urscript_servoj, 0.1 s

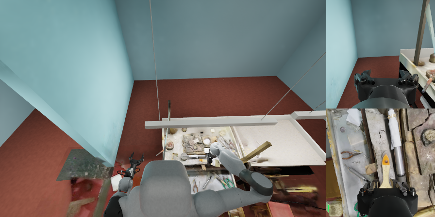R joints 14 9 -72 96 8 -26 -61, 375 -449 23, -1 0 -100, 99 -17 -1, 39. L joints 98 -73 -35 -129 -12 18 2, 419 216 165, 95 -15 -26, -16 -99 1, 89. Camera -40 -42 1300, 66 1 -75, -1 -100 -3
servoj([0.2386, 0.1634, -1.2600, 1.6701, 0.1395, -0.4530, -1.0694]) # right
rq_move(144) # right
servoj([1.7064, -1.2797, -0.6088, -2.2544, -0.2178, 0.3063, 0.0417]) # left
rq_move(0) # left

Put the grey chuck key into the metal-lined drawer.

servoj([0.2711, 0.0980, -1.2360, 1.7010, 0.1431, -0.4582, -1.1018]) # right
rq_move(138) # right
